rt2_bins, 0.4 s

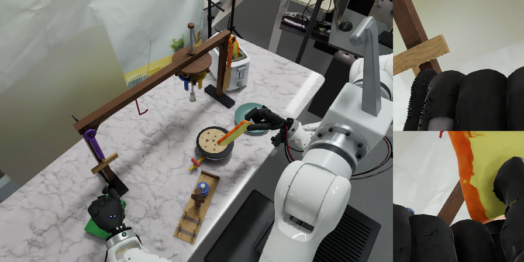R 274 -40 262, 29 91 31, -91 36 -21, 2, tips 30 -147 200, 33 -140 179, 12 -122 113, 25 -126 115, 25 -115 98. L 474 449 199, 47 -42 -78, 85 -3 53, 48, tips -25 136 196, -14 191 200, -8 130 109, -4 126 98, 9 126 85. Camera 41 551 1052, 36 -46 -81, -79 -61 0

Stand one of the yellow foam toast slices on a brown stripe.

0 124 163 137 94 85 153 255 128 128 128 128 129 127 128 128 128 128 128 128 128 128 128 128 128 128 128 128 128 125 128 128 128 128 128 128 128 128 128 128 128 128 128 128 128
